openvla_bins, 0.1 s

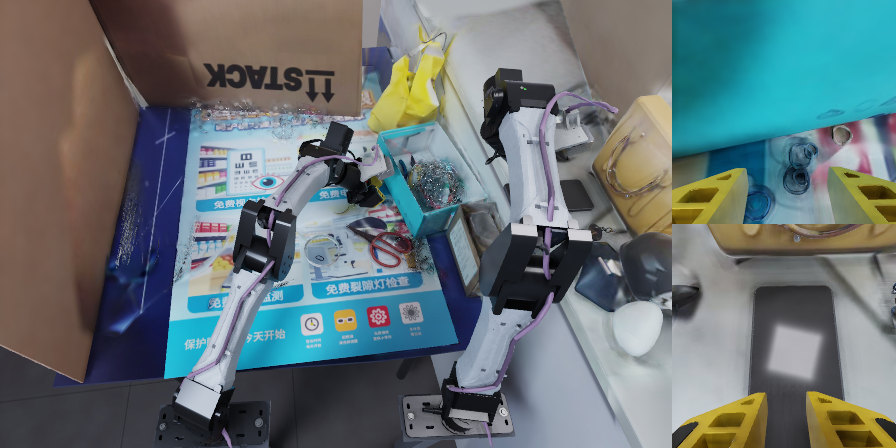R 390 -92 753, 71 34 61, 9 82 -56, 20. L 109 -84 1018, 77 27 58, 12 83 -54, 41. Camera 837, 1 -56 -83

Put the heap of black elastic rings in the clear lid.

128 128 128 128 128 128 52 129 130 131 127 128 128 114
